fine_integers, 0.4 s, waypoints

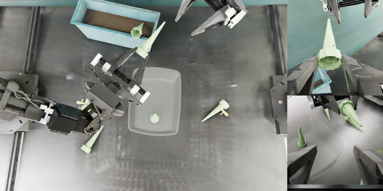R 153 -87 241, -61 72 -33, 74 67 8, 47. L 81 29 215, 79 -60 12, -56 -79 -25, 28. Camera -133 1 686, 23 4 -97, 2 -100 -3
15315,-8679,24080,-7443,-18070,-6376,4716,8086,2868,21489,17229,-8317,21080,2769

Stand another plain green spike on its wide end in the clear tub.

14887,-8394,24162,-7371,-17940,-6327,4766,7918,-348,19971,14622,-7954,20209,0
